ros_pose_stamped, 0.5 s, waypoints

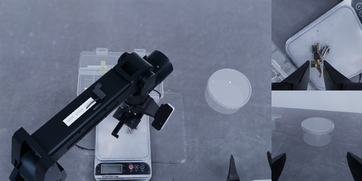R 238 -291 112, 97 8 -22, 9 -99 4, 88. L 344 -5 96, 2 -1 -100, -85 53 -3, 18. Camera 8 14 892, 46 -3 -89, 2 -100 4
right_pose: {position: {x: 0.2377, y: -0.2908, z: 0.1116}, orientation: {x: -0.778, y: -0.048, z: -0.626, w: 0.015}}
right_gripper: {position: 0.0878}
left_pose: {position: {x: 0.3437, y: -0.0053, z: 0.0963}, orientation: {x: -0.487, y: 0.874, z: -0.011, w: 0.007}}
left_gripper: {position: 0.0178}

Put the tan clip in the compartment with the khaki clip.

right_pose: {position: {x: 0.2377, y: -0.2908, z: 0.1117}, orientation: {x: -0.778, y: -0.048, z: -0.626, w: 0.016}}
left_pose: {position: {x: 0.4442, y: 0.0456, z: 0.0946}, orientation: {x: -0.699, y: 0.707, z: -0.103, w: 0.027}}
left_gripper: {position: 0.0130}
